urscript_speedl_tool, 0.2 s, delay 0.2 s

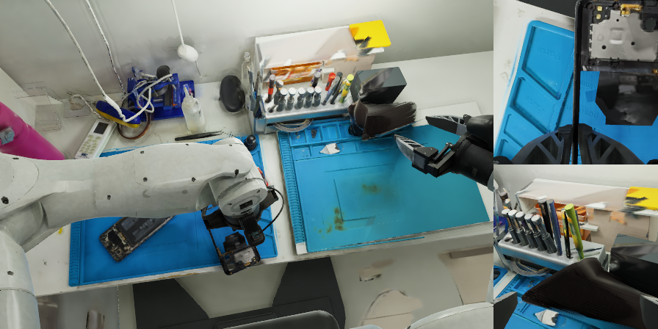R 319 616 306, -53 50 69, 82 11 56, 80. L -4 773 171, 6 99 -9, -92 2 -40, 4. Camera 834, 0 93 37, 100 0 0

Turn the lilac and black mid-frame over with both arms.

speedl(in_tool([0.042, -0.072, -0.003, 0.43, 0.23, 0.12]), a=5) # right
rq_move(51) # right
speedl(in_tool([0.023, -0.059, -0.089, 0.14, 0.50, -0.45]), a=5) # left
rq_move(255) # left
